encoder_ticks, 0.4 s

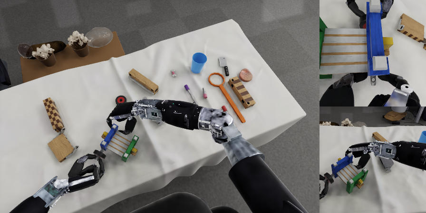R joints -74 -16 73 -47 -12 -15 14, 433 38 36, -15 62 -77, 76 57 32, 17, tips 27 22 142, 16 61 140, 2 26 75, -14 30 76, -32 34 79. L joints -49 63 -73 -96 -131 14 33, 356 126 38, 66 -67 -33, -75 -63 -22, 13, tips -15 30 139, -5 67 135, 6 33 70, 22 35 69, 39 39 69. Camera 125 -7 764, 41 -18 -89, -39 -92 1
1204,1863,2881,1515,1912,1879,2208,17,27,22,142,16,61,140,2,26,75,-14,30,76,-32,34,79,1494,2767,1222,951,557,2204,2427,13,-15,30,139,-5,67,135,6,33,70,22,35,69,39,39,69

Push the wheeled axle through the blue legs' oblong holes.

1204,1862,2881,1515,1912,1879,2208,0,27,21,142,16,61,140,2,26,75,-14,30,76,-32,34,79,1492,2755,1227,967,580,2206,2443,0,-15,29,139,-5,67,134,6,33,70,22,35,69,39,39,69
